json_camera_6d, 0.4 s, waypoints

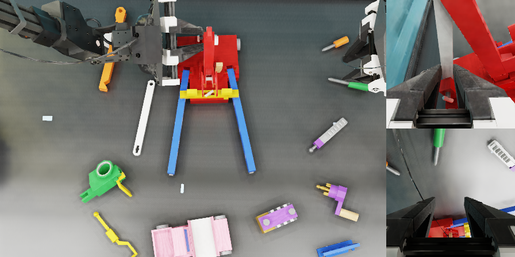R 267 -102 748, -37 32 87, -12 92 -38, 33. L 27 -160 786, 96 -10 25, 3 97 24, 12. Camera 780, -1 -27 -96
{"right": {"position": [0.267, -0.102, 0.748], "rotation": [0.923, 0.240, 0.301, -0.115, 0.918, -0.379], "gripper": 0.033}, "left": {"position": [0.027, -0.160, 0.786], "rotation": [0.266, 0.223, -0.938, 0.034, 0.970, 0.241], "gripper": 0.012}}

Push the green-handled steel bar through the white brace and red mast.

{"right": {"position": [0.320, -0.091, 0.771], "rotation": [0.944, 0.322, 0.073, -0.294, 0.921, -0.257], "gripper": 0.034}, "left": {"position": [0.027, -0.160, 0.786], "rotation": [0.265, 0.223, -0.938, 0.034, 0.970, 0.241], "gripper": 0.000}}
